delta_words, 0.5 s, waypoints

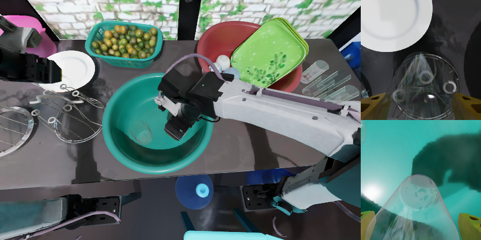R 21 483 199, -18 98 13, 58 -1 82, 78. L -371 348 281, -5 91 41, 100 5 1, 57. Camera 570, 4 92 40, 100 -4 0

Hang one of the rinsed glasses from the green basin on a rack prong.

R left 1 down 3 away 1 tipaway 0 open 1 L right 1 down 22 away 12 tipnear 3 tipright 1 close 10
